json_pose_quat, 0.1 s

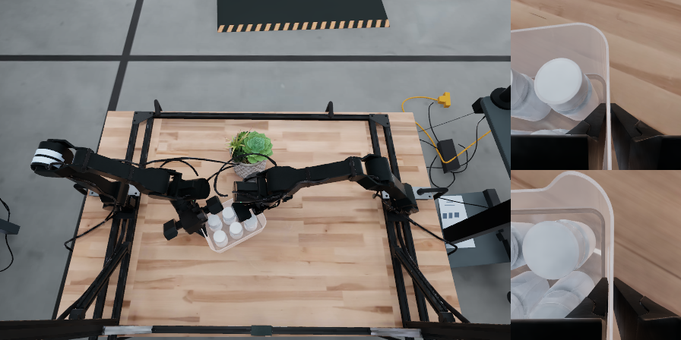R -23 11 81, 9 20 -98, 47 -87 -14, 2. L -110 176 80, -51 -40 -76, -47 87 -14, 2. Camera -339 25 1046, 42 -1 -91, 1 -100 1
{"right": {"position": [-0.023, 0.011, 0.081], "rotation": [0.087, -0.965, -0.238, -0.066], "gripper": 0.002}, "left": {"position": [-0.110, 0.176, 0.080], "rotation": [0.312, 0.208, -0.915, 0.149], "gripper": 0.002}}

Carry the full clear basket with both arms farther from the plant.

{"right": {"position": [-0.022, 0.010, 0.096], "rotation": [0.087, -0.965, -0.237, -0.066], "gripper": 0.000}, "left": {"position": [-0.110, 0.176, 0.095], "rotation": [0.313, 0.208, -0.915, 0.150], "gripper": 0.000}}
